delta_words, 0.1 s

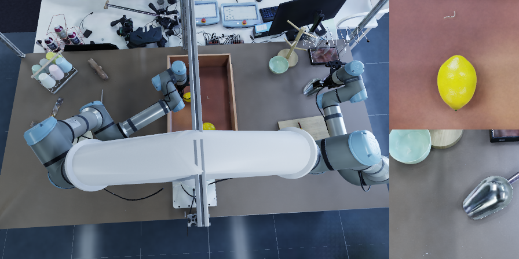R 742 1392 706, -6 99 16, 100 5 3, 88. L -92 1509 731, 0 100 0, -1 0 -100, 88. Camera 1633, 0 95 31, 100 0 0

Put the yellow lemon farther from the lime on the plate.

L right 13 down 18 away 1 cw 2
